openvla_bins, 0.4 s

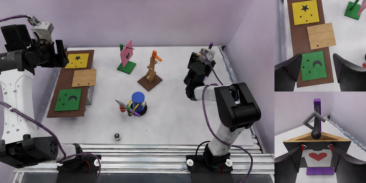R 350 -166 865, 54 -74 40, 84 45 -31, 59. L -329 -135 680, 9 -37 92, 100 5 -8, 64. Camera 827, -3 -54 -84

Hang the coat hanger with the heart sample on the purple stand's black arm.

128 129 131 125 129 127 56 128 128 128 128 128 128 187
